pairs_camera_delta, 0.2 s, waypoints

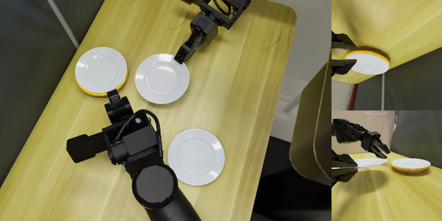R 42 -141 730, -63 77 6, 22 10 97, 2. L -131 -32 695, -34 -49 80, -23 -78 -58, 20. Camera 691, 0 -36 -93

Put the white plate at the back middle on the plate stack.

R: position x=+0 y=+0 z=+0 rotation rx=+0.0 ry=+0.0 rz=+0.0 grip=-2 | L: position x=+19 y=+17 z=-18 rotation rx=-0.1 ry=+0.1 rz=-0.1 grip=+1
